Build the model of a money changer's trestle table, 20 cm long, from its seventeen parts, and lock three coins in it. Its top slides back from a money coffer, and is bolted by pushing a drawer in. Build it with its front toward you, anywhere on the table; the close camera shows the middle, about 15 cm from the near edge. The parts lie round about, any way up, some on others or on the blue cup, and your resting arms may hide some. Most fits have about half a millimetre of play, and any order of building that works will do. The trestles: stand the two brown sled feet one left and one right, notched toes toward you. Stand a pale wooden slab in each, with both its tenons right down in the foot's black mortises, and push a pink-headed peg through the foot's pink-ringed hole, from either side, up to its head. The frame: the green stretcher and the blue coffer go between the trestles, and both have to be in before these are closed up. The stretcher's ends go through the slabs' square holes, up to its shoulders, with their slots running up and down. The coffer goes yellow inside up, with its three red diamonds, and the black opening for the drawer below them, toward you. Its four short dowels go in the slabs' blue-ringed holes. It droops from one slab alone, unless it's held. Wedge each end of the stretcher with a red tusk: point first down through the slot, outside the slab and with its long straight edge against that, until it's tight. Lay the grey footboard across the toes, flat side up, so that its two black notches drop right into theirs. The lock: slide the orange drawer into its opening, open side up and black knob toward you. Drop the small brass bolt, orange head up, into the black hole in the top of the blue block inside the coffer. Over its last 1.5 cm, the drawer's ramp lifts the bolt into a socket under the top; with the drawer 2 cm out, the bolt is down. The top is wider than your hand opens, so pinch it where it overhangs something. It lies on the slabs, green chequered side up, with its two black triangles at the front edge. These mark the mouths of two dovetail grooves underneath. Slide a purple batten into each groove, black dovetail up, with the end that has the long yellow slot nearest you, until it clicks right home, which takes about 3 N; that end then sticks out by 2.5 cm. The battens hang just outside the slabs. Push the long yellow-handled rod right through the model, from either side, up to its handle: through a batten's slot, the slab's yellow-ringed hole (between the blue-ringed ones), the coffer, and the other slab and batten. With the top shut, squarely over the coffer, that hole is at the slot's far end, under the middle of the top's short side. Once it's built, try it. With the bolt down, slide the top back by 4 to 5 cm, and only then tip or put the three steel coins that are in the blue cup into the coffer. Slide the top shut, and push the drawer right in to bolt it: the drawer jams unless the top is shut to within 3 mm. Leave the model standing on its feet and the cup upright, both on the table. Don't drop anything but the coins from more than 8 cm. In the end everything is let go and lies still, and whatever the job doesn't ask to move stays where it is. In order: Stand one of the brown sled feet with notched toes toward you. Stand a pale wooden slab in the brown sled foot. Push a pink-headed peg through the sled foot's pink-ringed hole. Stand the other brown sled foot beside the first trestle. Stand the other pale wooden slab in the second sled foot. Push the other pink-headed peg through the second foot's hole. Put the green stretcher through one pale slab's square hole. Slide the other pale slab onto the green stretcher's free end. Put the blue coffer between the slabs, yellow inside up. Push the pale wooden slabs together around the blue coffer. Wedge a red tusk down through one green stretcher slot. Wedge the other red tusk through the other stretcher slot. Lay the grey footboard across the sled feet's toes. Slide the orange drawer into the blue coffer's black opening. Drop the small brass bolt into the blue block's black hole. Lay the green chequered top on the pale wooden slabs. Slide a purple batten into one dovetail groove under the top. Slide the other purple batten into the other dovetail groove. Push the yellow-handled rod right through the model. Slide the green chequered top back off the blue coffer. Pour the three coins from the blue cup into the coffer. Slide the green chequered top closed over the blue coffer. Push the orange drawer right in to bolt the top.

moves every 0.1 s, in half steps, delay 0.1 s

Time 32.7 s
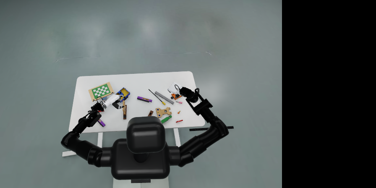C562 R569763389487599489443501582052e615709307 L476779379587546484529479593051e396743301

L553490489512518533495
L553506483512518531493
L551516479512516533495
L550532473512516533494
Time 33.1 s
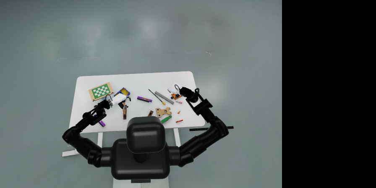C562 R569763389487599489443501582052e615709307 L485781376571567480544481588040e399741308

L550540471514516531500
L542550469512516529500
L536554466512516525500
L526546474509512519500
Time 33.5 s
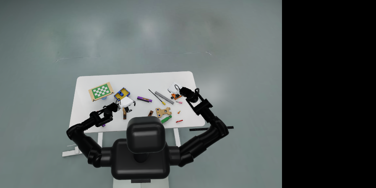C562 R569763389487599489443501582052e615709307 L492792370552583481557483581036e403742312

L520548473505512516500
L514560473505514518500
L514566471505514518500
L506562474501514516500
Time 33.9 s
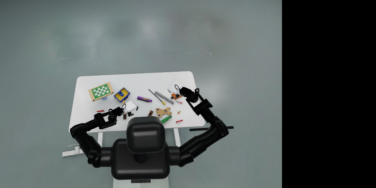C562 R569763389487599489443501582052e615709307 L495803365539590481566487574036e406745314

L501554478497514512500
L497544484497512510500
L497536488500510508500
L499528490500508508500
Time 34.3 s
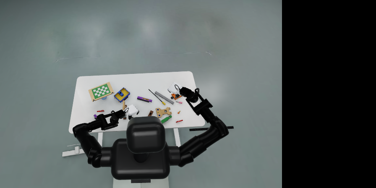C562 R569763389487599489443501582052e615709307 L494812361530593477573493568036e408747316

L497524492498508506500
L494518494496508504500
L492516498496506504500
L494514498498504504500
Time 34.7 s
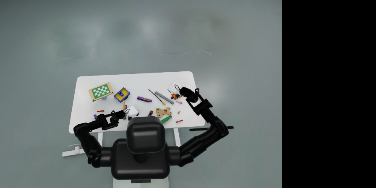C562 R569763389487599489443501582052e615709307 L493816360526593473576497565036e409747316

L496512496498504504500
L496512496498506504500
L494514498498506504500
L496510498
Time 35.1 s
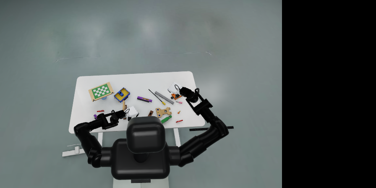C562 R569763389487599489443501582052e615709307 L492818359523593471578500562036e410746317

L498506498
hold
L500504498
L500504498
L500504498
L498504498
L498502498
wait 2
L500506496
L502510496
L504516494
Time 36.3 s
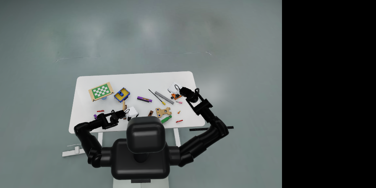C562 R569763389487599489443501582052e615709307 L492819359523593471579500562036e410747317

L504518492
L502514492
L502512494
L502512496
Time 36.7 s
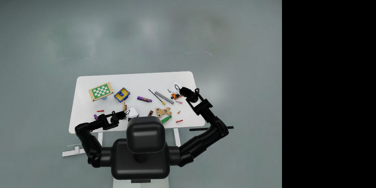C562 R569763389487599489443501582052e615709307 L493821358523593471578500562036e411748317

L502514494
L502512496
L502512496
L502512496
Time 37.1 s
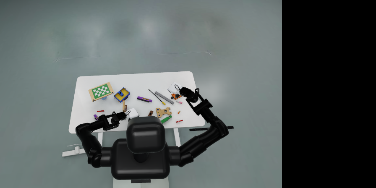C562 R569763389487599489443501582052e615709307 L493823358523593471578500562036e411749317

L500508496500500502495
L500504498500500502495
L500502498500500500492
L500502498500500500492
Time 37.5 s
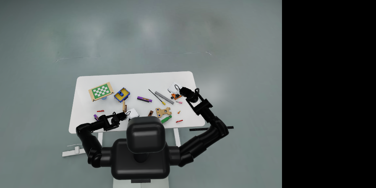C562 R569762389487599489443501582052e615709307 L493824358522593471578500562028e412750317

L500502498500500500492
L500502498500500500492
L500502498500500500492
L500502498500500500494
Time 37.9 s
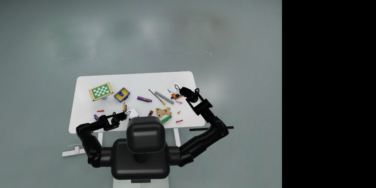C562 R569762389487599489443501582052e615709307 L493824358523593472578500562013e412750317

L500502498500500500495
L500502498500500500495
L500502498500500500495
L500500498498500500495
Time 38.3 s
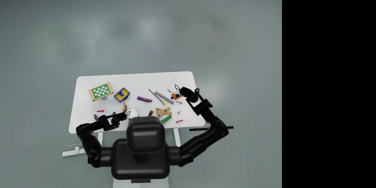C562 R569762389487599489443501582052e615709307 L494824357523593472578500562012e412750317

L500500498498500502506
hold
hold
hold
hold
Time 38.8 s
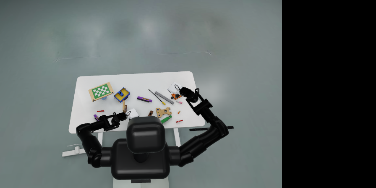C562 R569762389487599489443501582052e615709307 L494824357522593471578501562012e412750317

R476512499498504508500 L498488498
R452522495495508516500 L498474496502498500500
R436532490493508520500 L491468483508492498500
R434534492493510522500 L484470467510488499500
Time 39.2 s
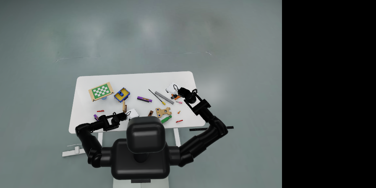C562 R561766389477597488447498585052e614711309 L493820356523594474577499564012e410749315

R434534492493508522500 L481478455508486498500
R434534490491508521500 L469484456506482498500
R432534490491510521500 L455492455504476498500
R432534492493510522500 L449494457504474498500
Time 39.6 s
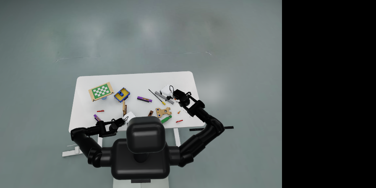C562 R548772388460591486455495589052e612716313 L488817347526595482568495573012e403749308

R432534490493508522500 L443500476500476496500
R432534490493508522500 L438504498496476494500
R432534490493508522500 L431504512498474494500e469494444
R432534490491510521505 L434506526498474492500e475496448
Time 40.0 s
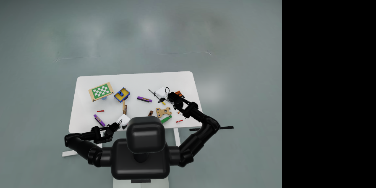C562 R535778386446583485463492592052e609722317 L477816347533594488554492584012e397747299

R432534490491510521505 L438514528497476490500
R431532490493508522500 L437510544499476488500
R458520491495504512500 L460504528500486494500
R458522491495504514500 L464504534500488494500
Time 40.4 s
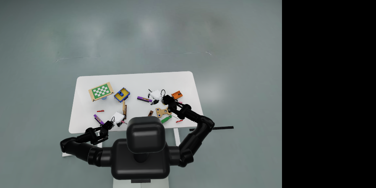C562 R524783385435574485469492595052e605730321 L466818353541591492541490591012e394746293

R446524495493508520500 L463502550499484488500
R435534488491510521500 L450504565501480488500
R458522493495506512500 L469502540502488494500
R456524491493506514500 L479502545500486494500
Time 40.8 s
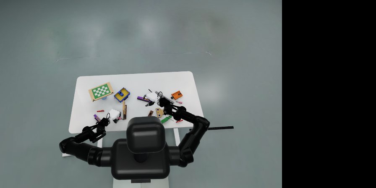C562 R513788384425565486475492597052e601736323 L459819362548588496530488595012e394746293

R446526497493510520500 L480504559497480490500
R433534488491510521500 L473504575497478490500
R458522491495506512500 L487502543498488494500
R456522491495506514500 L496502540498488500500
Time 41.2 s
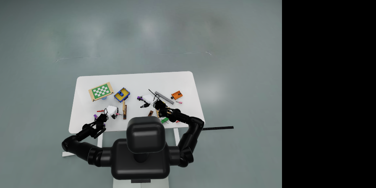C562 R503792383417555489482494598052e595744324 L455820372553585499518490598012e396749296

R446526497493510520500 L499508550492482500500
R433534488491510521500 L500506562492478500500
R434532490493510522500 L507504549494484502500
R440530490493508520500 L512502533494490502500
